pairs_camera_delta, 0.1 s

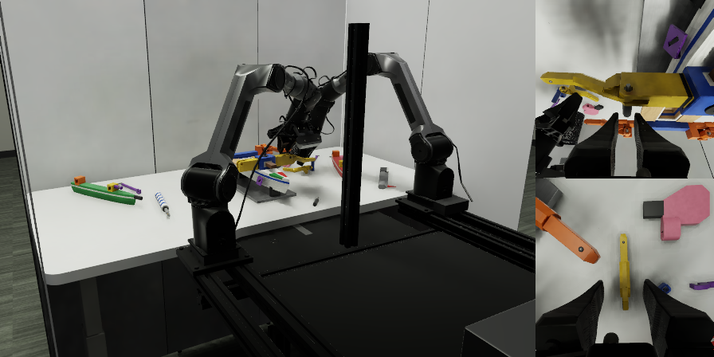R 118 -64 1583, -27 89 36, 34 -26 90, 43. L 49 -92 1421, -26 64 73, -87 17 -46, 15. Camera 453, -1 -96 -29

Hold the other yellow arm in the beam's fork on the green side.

R: position x=-8 y=+10 z=+7 rotation rx=+1.5 ry=-1.1 rz=+0.2 grip=+1 | L: grip=-1
